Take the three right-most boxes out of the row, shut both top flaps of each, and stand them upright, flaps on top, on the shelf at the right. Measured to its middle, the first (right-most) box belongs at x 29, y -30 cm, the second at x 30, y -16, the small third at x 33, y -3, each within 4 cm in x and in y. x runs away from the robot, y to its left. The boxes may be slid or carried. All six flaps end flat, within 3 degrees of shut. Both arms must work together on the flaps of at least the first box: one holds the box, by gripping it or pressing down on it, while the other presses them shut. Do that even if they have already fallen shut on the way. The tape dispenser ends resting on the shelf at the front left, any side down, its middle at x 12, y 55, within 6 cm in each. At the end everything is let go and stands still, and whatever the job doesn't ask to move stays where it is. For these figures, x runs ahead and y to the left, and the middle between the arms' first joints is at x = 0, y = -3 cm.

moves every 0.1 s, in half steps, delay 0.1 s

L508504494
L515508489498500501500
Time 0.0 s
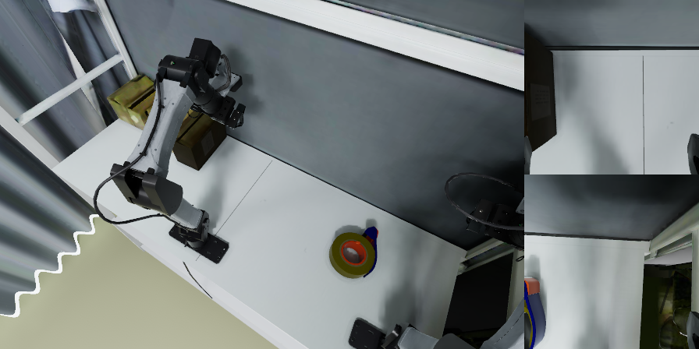C555 R628636310525587543588498453098 L475636394525588541586499449098

L537522474495498503500
L552528461493496503500
L577540443492494506493
L587546436490490507493
L598552426488484508492
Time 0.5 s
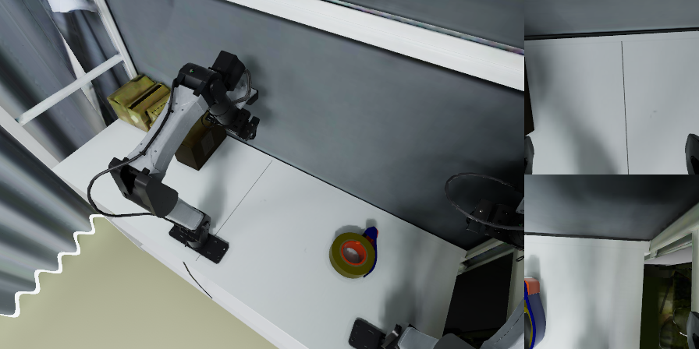C555 R628636310525587543588498453098 L487643386524592532583499444094

L599558428488478508500
L604564428487476510494
L605570427485474511500
L606570425487474510494
L605568421486474508500
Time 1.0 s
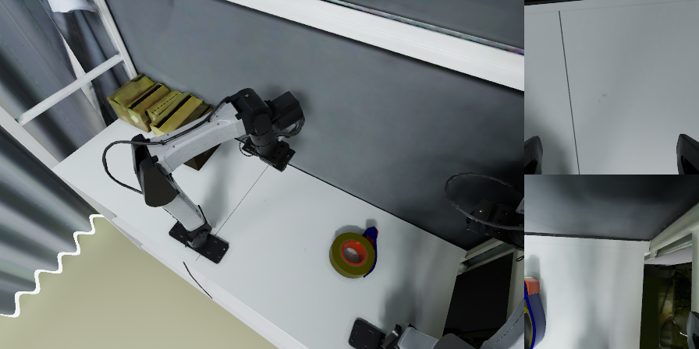C555 R628636310525587543588498453098 L510655366516596522582500443084

L606564419486476508495
L607560418487478506500
L613556415486480504500
L611554407485482505500
L608554404483484506494
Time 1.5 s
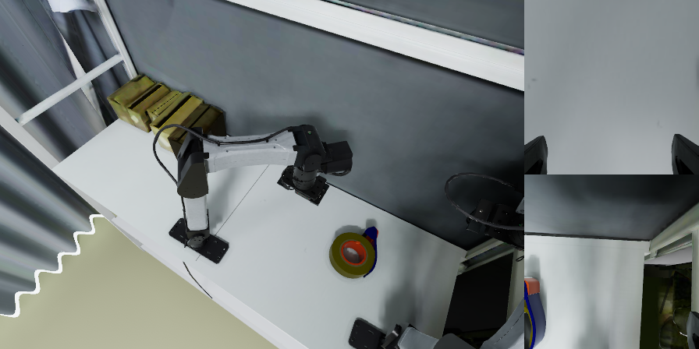C555 R628636310525587543588498453098 L530669350506599514584502447078

L603556402481486507495
L584552411482486508500
L573546418484488509500
L551536435487488510500
L536530444488490512500
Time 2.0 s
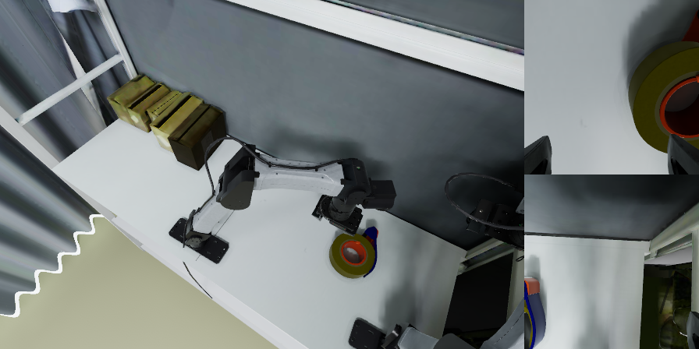C555 R628636310525587543588498453098 L554681330504600504586498450073

L516522462491492513500
L504516474494494511500
L489512485497494512500
L485508491499496512500
L487506495499496512500
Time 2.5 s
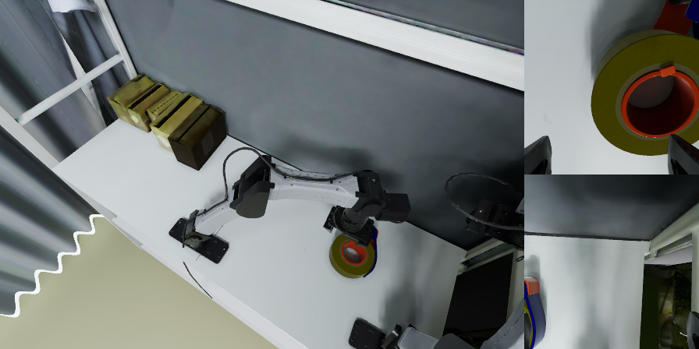C555 R628636310525587543588498453098 L560684324503600500588497452073

L488508497498496510500
L485508496500498509500
L485510496501498511500
L486510498501498511500
L484510499501498511500
L486510498501498511500
L486510498500498509500
L486510498500498509500
L486510498500498509500
L486510498500498509500
L488520497500498509500
L491530495500498509500
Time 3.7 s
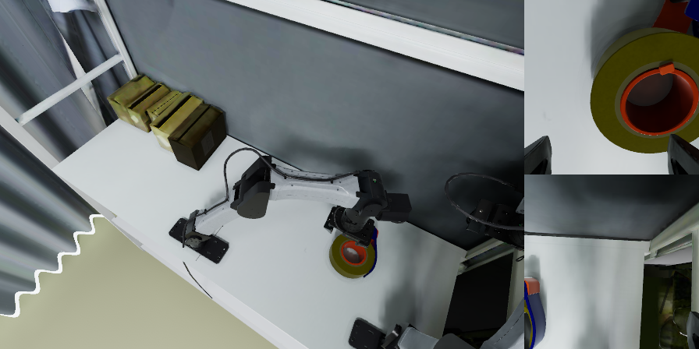C555 R628636310525587543588498453098 L560684323503600499588497453073

L494558492500498509500
L502580490501500506500
L505592491
L510590493
L514582498
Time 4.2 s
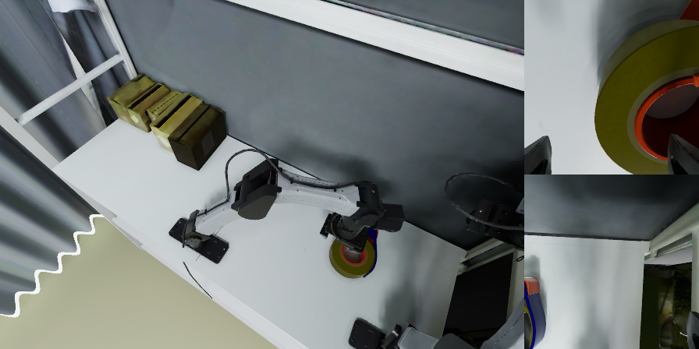C555 R628636310525587543588498453098 L558695322497600499588502453073

L516576497
L515560500
L513546499
L510528498
L506518499
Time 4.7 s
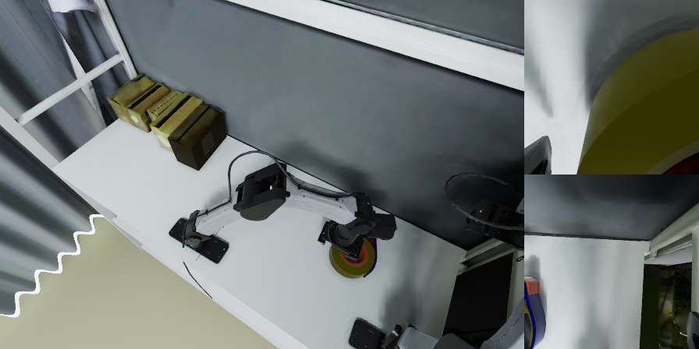C555 R628636310525587543588498453098 L559706322499600499588501453073

L502514499500498500460
L497512499499498503460
L496512500500498504460
L492512502501498506460
L492512502501498506460
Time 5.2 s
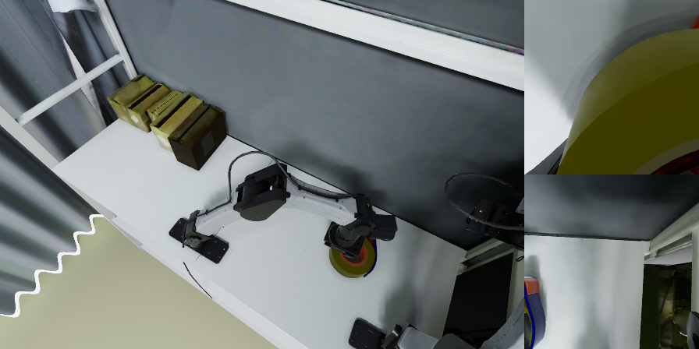C555 R628636310525587543588498453098 L561707322501600499588499453041

L492512502501498506460
L491498504
L487486506
L480452514
L470416520
L449392543
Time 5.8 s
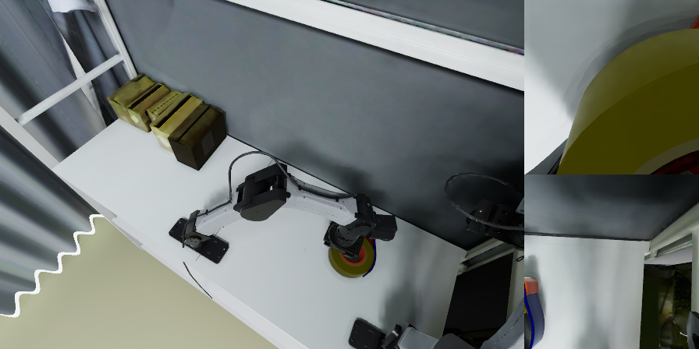C555 R628636310525587543588498453098 L559706322498600499588501453041

L439374563
L440370571499500489490
L443378568500502485490
L458406548500504485490
L469432529501506488490
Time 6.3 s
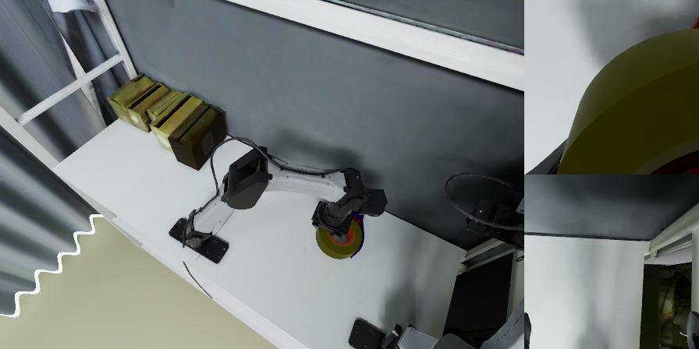C555 R628636310525587543588498453098 L549694331494600499590505456041

L485452516500506491490
L495458509501506488490
L502458508501504488490
L503458507500504487490
L504456509500502487490
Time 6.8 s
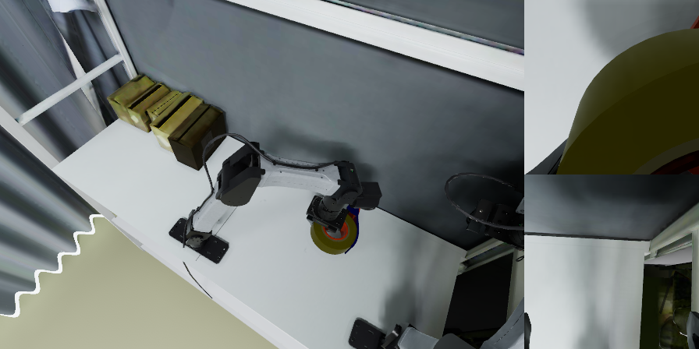C555 R628636310525587543588498453098 L545690334492600499589506454041

L504456509500502487490
L504456509500502487490
L504456509500502487490
L506456508500502487490
L506456508502502486490
L506456508500502487490
L506458508500502487490
L506456508502502486490
L500500500500500500490
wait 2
L500494500
L503488501
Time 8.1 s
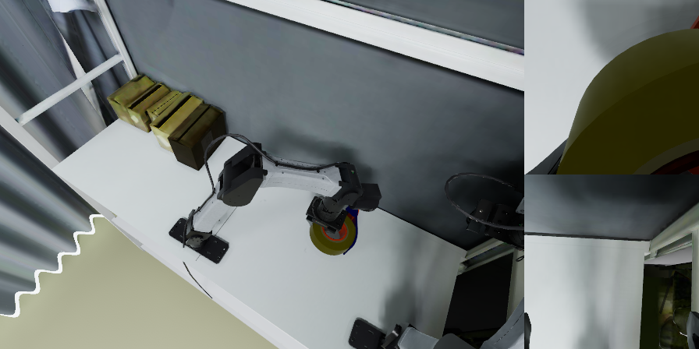C555 R628636310525587543588498453098 L544692334490600498588508454041

L503486501
L503486501
L502482504500500491490
L503476505501502484490
L502470508502502479490
L508462507502502479490
L518454510501502478490
L522456510502502479490
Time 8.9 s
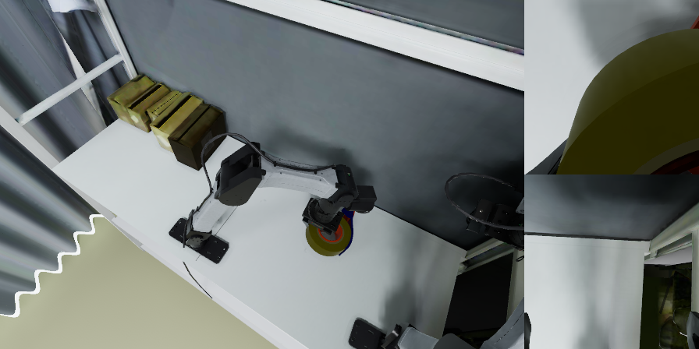C555 R628636310525587543588498453098 L542694334490599498588508454041

L519462509501502482490
L517462508501500482490
L517462508501500482490
L517462508501500484490
L515462509501500484490
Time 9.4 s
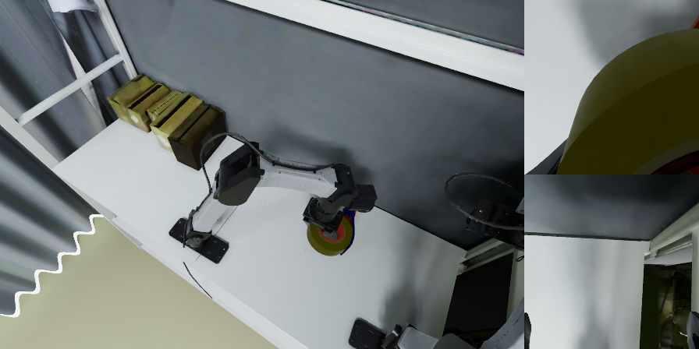C555 R628636310525587543588498453098 L542693334491600498588507453041

L515462509501500484490
L515462509501500484490
L515462509501500484490
L515462509501500484490
L514466507501500484490
L511474506501502488490
L509488505501502493490
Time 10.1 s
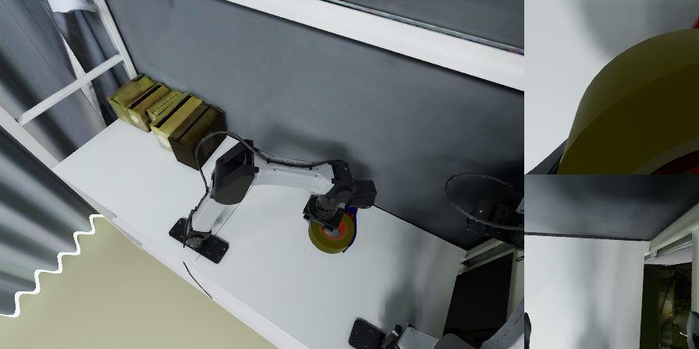C555 R628636310525587543588498453098 L543689335496600499589503454041

L508500503
L505502502
L505502502
L505502502
L505502502
L505502502
L505502502
L505502502
L505502502
L505502502
L495496509
L487492515
L460476534501500497490
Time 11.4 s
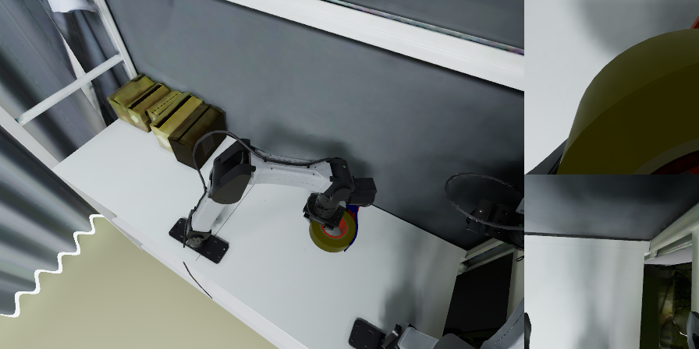C555 R628636310525587543588498453098 L543688335498600499588501453041

L435460545503500497490
L400438566505500496490
L381426577506502495490
L365426584507504497490
L356430584507506501490
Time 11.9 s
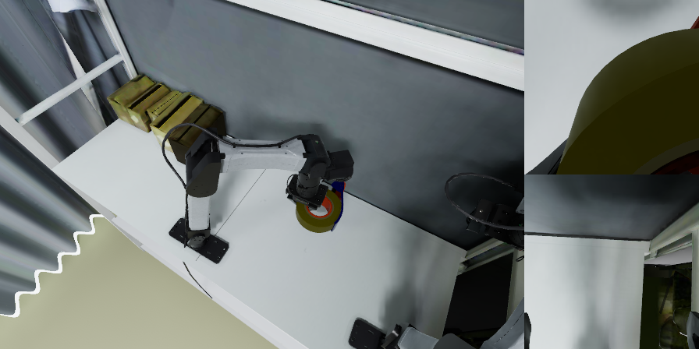C555 R628636310525587543588498453098 L530677348505600501590496456041

L350442576507508506490
L346448568506510508490
L341458557506512513490
L338462550505514515490
L334470541506516517490
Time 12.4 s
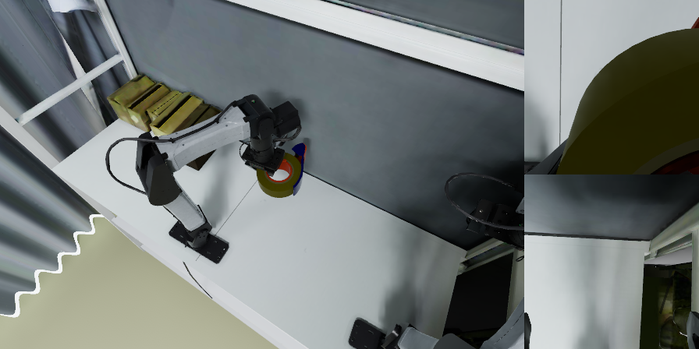C555 R628636310525587543588498453098 L500662366509599510591496459041

L331476536507516519490
L334482528506518522490
L342486524506518522490
L353490521503520521490
L363492523504522518490
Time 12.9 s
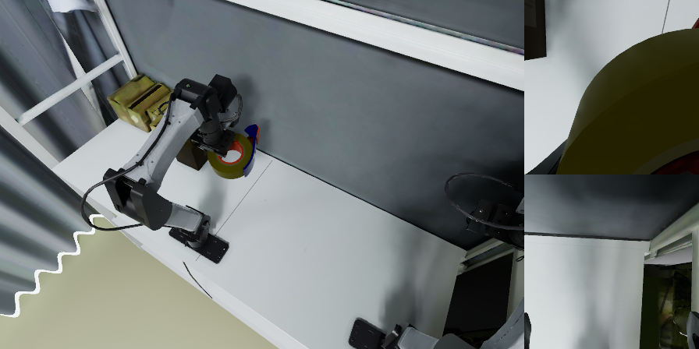C555 R628636310525587543588498453098 L465653376499598520592508463040

L373496525502524514490
L377496530501524513490
L376500537501526506490
L371502546501526502490
L361516553495526498490
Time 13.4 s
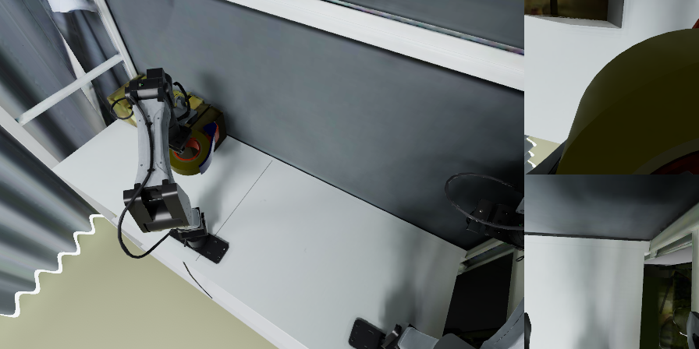C555 R628636310525587543588498453098 L437651377489597520591518464040

L355528553491526495490
L354542551486526493490
L352552546483524492490
L374576538484520490490
L395594530483516488490
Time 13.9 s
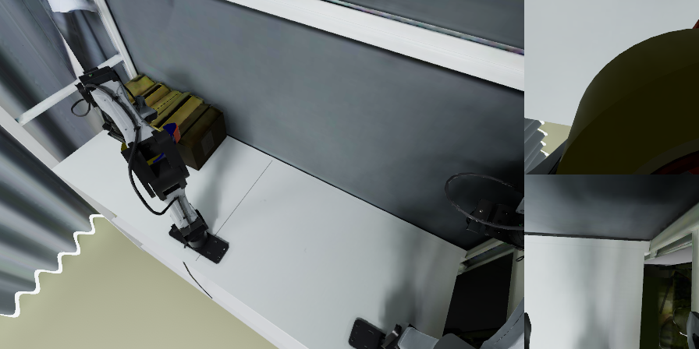C555 R628636310525587543588498453098 L404656382489599511590515459040

L438624519484514485490
L466644513485512483490
L493652508487508482490
L502652504487504482490
L505628506492502486490
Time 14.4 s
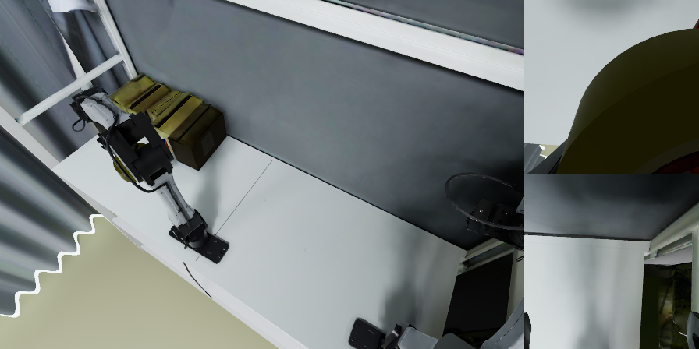C555 R628636310525587543588498453098 L389679386495600501588505452040

L505608506495502489490
L508586503498500490490
L511576499496500491490
L516572497495500489490
L519574493494500487490
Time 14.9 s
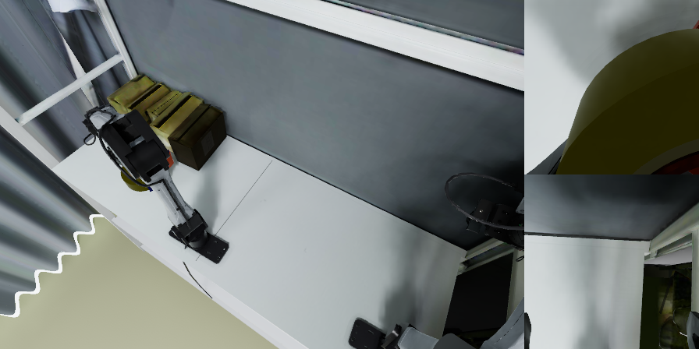C555 R628636310525587543588498453098 L387693387495600501587505452040

L521568493493500485490
L522564490493500485490
L524550489493500485490
L525540488493500485490
L526534486493500485525
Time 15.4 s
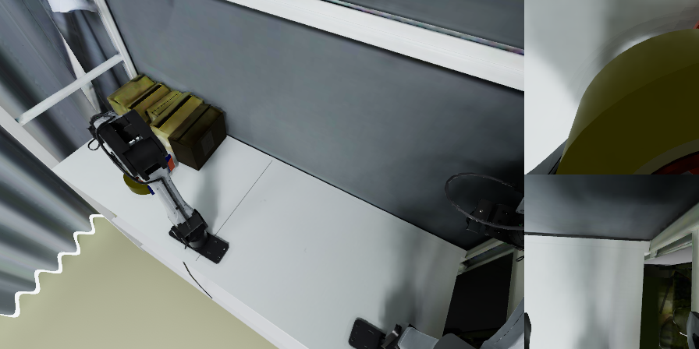C555 R628636310525587543588498453098 L386700388494600502587506452040

L526534486491500484525
L528534485491500484523
L528534485491500484500
L528534485491500484500
L528534485491500484500
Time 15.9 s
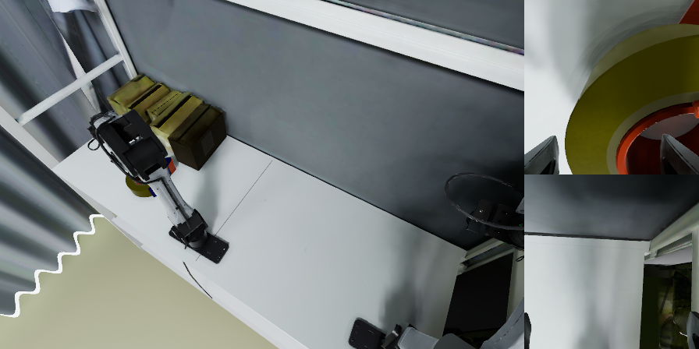C555 R628636310525587543588498453098 L386700388494600502587507452064

L528534485491500484500
L528534485491500484500
L526530486493500485500
L520516491495500489500
L512504497499500494500
L512504497
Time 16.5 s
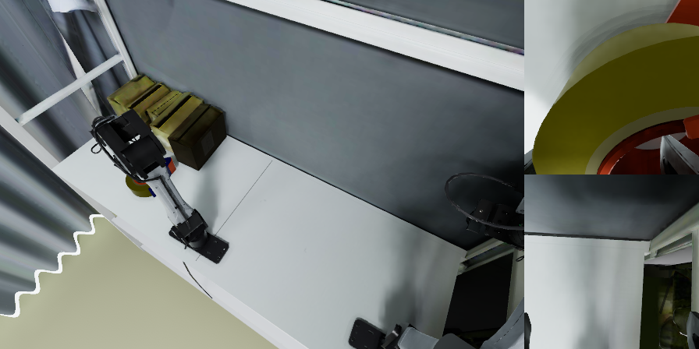C555 R628636310525587543588498453098 L388704387498600499588501452064

L512504497
L512504497
L512504497
L512504497
L512504497
L511504495
L512504497
L511504495
L511504495
L511504495
L504492498
L499482503
L495446504
L490410507
L497370508503502501500
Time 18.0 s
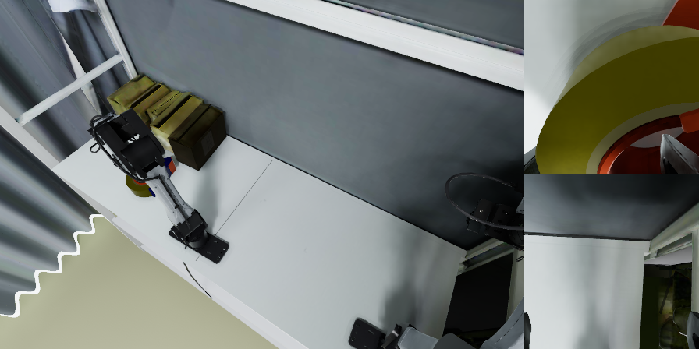C555 R628636310525587543588498453098 L388702387501600499588498452064

L504350505508502503500
L542348505525502502508
L575346510540504501508
L610350524559506499511
L631362541569506497507
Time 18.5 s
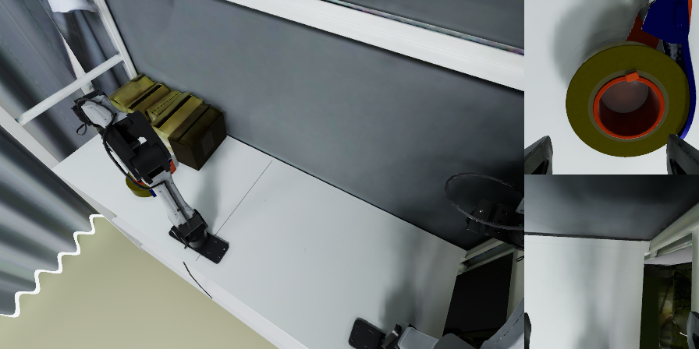C555 R628636310525587543588498453098 L392681389505600507588499452072

L647396567574506494507
L649420590578504493500
L634446610577502495500
L615456626578498497500
L589462631572492500500
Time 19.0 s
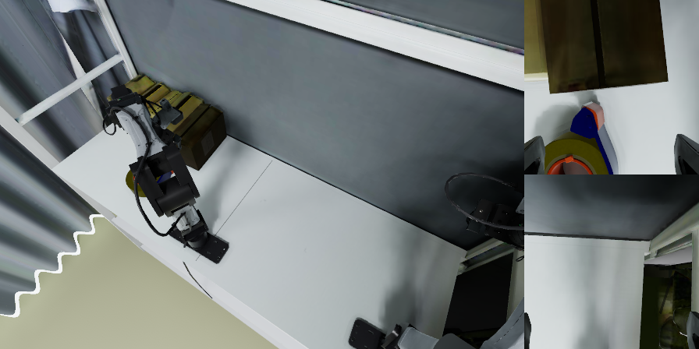C555 R628636310525587543588498453098 L425666395514590542584512447081

L570460633568488500500
L541458628559486504500
L518460621552484507500
L497458603542482509500
L486462584533482509500
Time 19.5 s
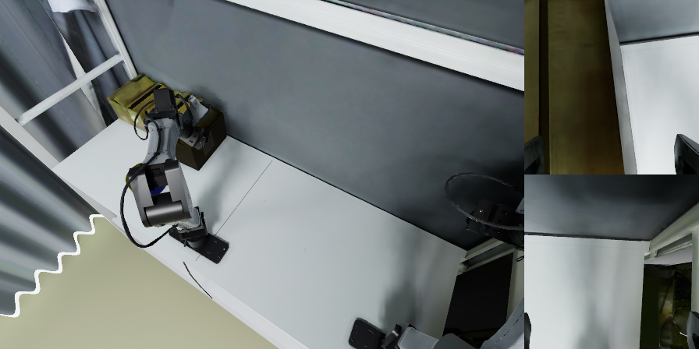C555 R628636310525587543588498453098 L446671412521576561583519448081

L480458562528484509500
L480454549527488510500
L481454540525490511500
L482456537525492511500
L483458534522492510500
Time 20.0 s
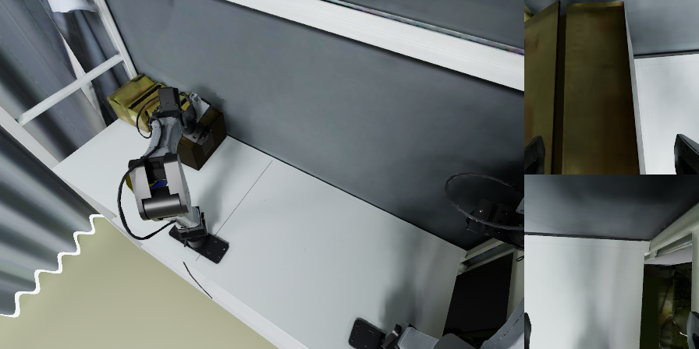C555 R628636310525587543588498453098 L446671417518574565585521452081

L485458533522492510500
L484460532522492510500
L484460532522492510500
L484460532522492510500
L484458532522492510500
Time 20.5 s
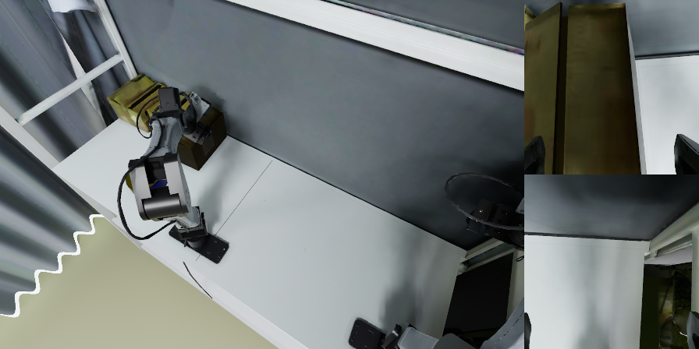C555 R628636310525587543588498453098 L446671418518574565585521452081

L484458532522492510500
L485460529519494509500
L488462526519494507500
L488462526519496507500
L488462526519496507500
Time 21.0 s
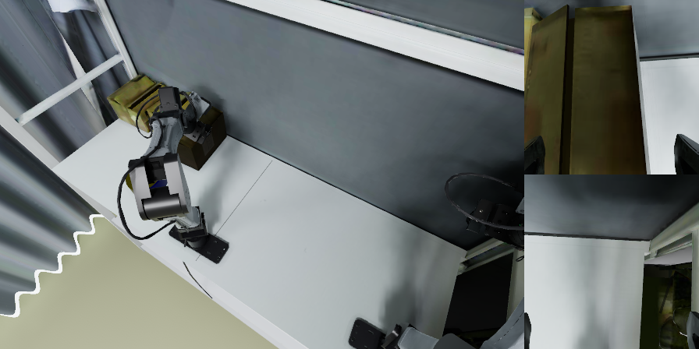C555 R628636310525587543588498453098 L445670418517573566585523453081

L488462526519496507500
L488462526519496507500
L488462526519496507500
L488464523517496508500
L491468519513496505500
L495474513511498504500
L498476510510498502500
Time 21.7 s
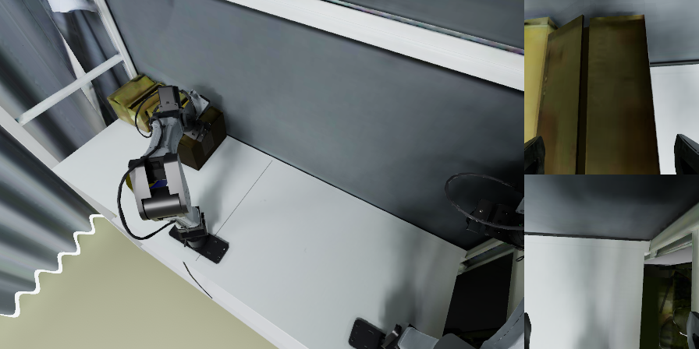C555 R628636310525587543588498453098 L444669420514571569586527456081

L500478509508500503500
L499478507507500501500
L501480506507500501500
L501480506507500501500
L501480506507500501500
L500480504507500501500
L500480504507500501500
L500482504
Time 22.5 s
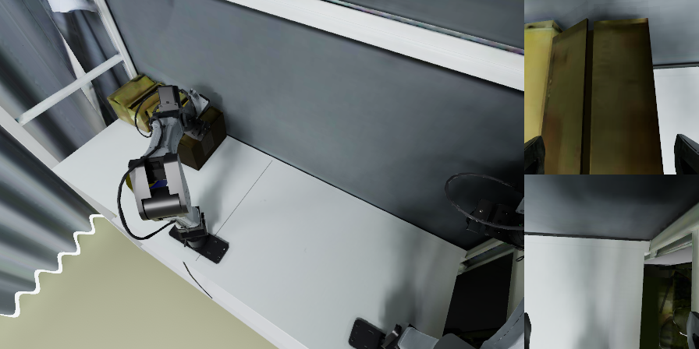C555 R628636310525587543588498453098 L443668421513570570586528456081

L500484504
L500484504
L500486504
L500486504
L500486504
L502486504
L500486504
L501486502
L501486502
L501486502
L501488502
L499488503
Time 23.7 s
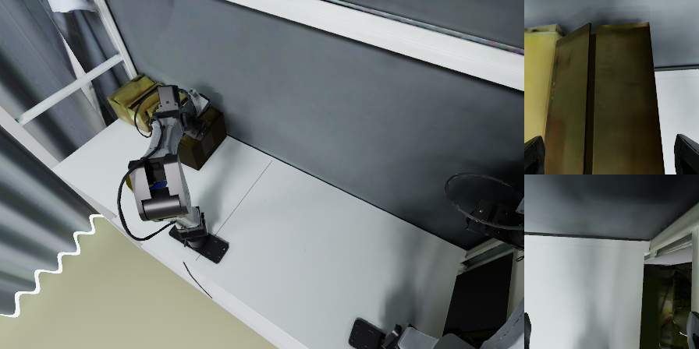C555 R628636310525587543588498453098 L443667421513569571586529457081

L499490503
L499490503
L500490504
L502500504
L501508502
L503526501
L504546498500502500500
L505560496
L505558497
L504546500
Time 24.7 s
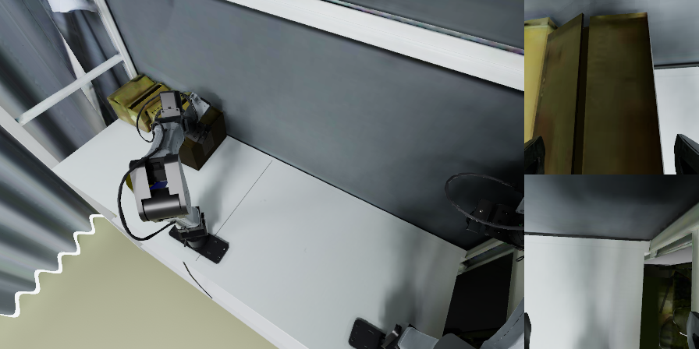C555 R628636310525587543588498453098 L444672421513568572585529457081

L503540503500504500500
L502528504
L501524502
L504522498
L503524497496502500500
